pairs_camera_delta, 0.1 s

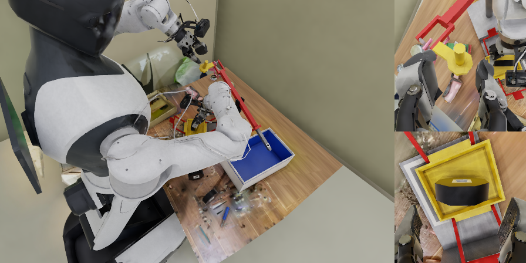R 0 -61 1055, -39 39 83, 38 -75 53, 94. L 15 -322 860, 69 51 51, -39 86 -33, 42. Camera 919, 0 -58 -81

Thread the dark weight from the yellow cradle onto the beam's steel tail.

R: position x=-4 y=+9 z=+15 rotation rx=+0.0 ry=-0.1 rz=+0.2 grip=-1 | L: position x=+10 y=+9 z=+8 rotation rx=+0.0 ry=+0.4 rz=-0.3 grip=-1
